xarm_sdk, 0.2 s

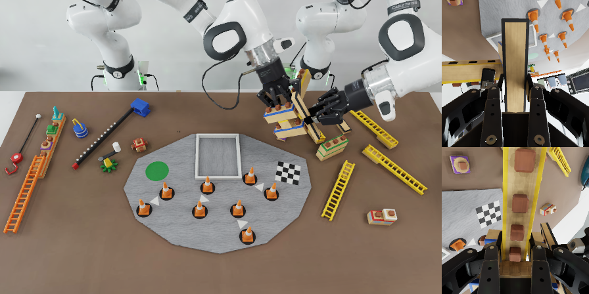R 424 197 201, 46 47 -75, 24 75 62, 33. L 478 236 242, -8 -74 -66, 96 -24 16, 31. Camera 1055 -45 890, -59 4 -81, 3 100 3
right.set_servo_cartesian([423.9, 197.2, 200.9, 140.6, 13.2, 151.4])
right.set_gripper_position(318)
left.set_servo_cartesian([477.8, 236.2, 242.4, 166.3, 46.9, 65.6])
left.set_gripper_position(305)

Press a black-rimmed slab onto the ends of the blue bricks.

right.set_servo_cartesian([419.9, 201.1, 201.9, 140.5, 13.2, 152.1])
right.set_gripper_position(0)
left.set_servo_cartesian([479.9, 235.7, 241.4, 173.2, 46.4, 65.6])
left.set_gripper_position(0)
